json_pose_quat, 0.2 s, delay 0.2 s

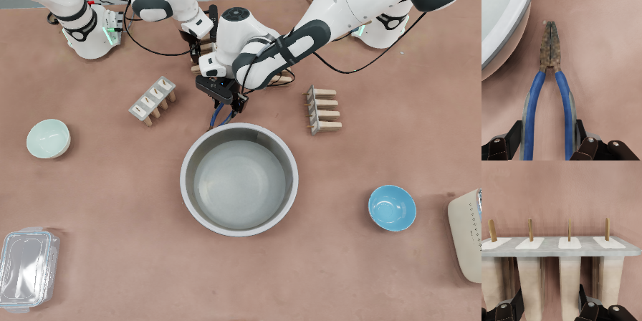R 76 -132 30, -1 6 -100, 100 5 -1, 61. L 310 -38 43, 27 -15 -95, -57 -82 -3, 65. Camera 830 29 1042, -32 -2 -95, 2 100 -3
{"right": {"position": [0.076, -0.132, 0.030], "rotation": [0.023, -0.688, -0.725, -0.019], "gripper": 0.061}, "left": {"position": [0.310, -0.038, 0.043], "rotation": [0.034, 0.943, -0.295, 0.151], "gripper": 0.065}}

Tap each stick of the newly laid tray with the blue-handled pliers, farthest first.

{"right": {"position": [0.074, -0.133, 0.026], "rotation": [0.026, -0.693, -0.721, -0.015], "gripper": 0.021}, "left": {"position": [0.289, 0.044, 0.094], "rotation": [-0.010, 0.890, -0.451, 0.059], "gripper": 0.054}}
